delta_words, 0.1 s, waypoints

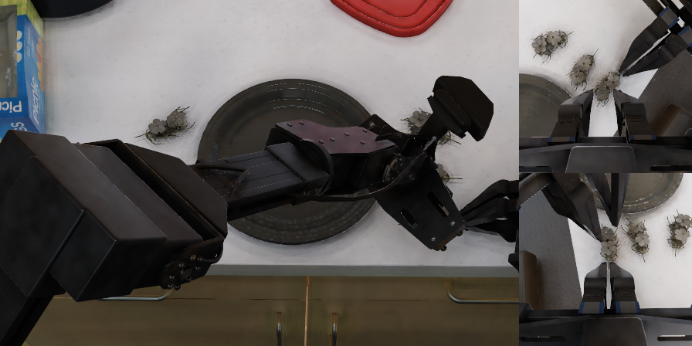R 199 834 393, -72 67 18, 25 1 97, 3. L 148 810 405, 39 89 24, 52 0 -85, 29. Camera 852, -3 88 48, 100 4 0

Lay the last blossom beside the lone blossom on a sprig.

R right 0 tipaway 0 close 3 L right 1 up 3 tipaway 1 close 1
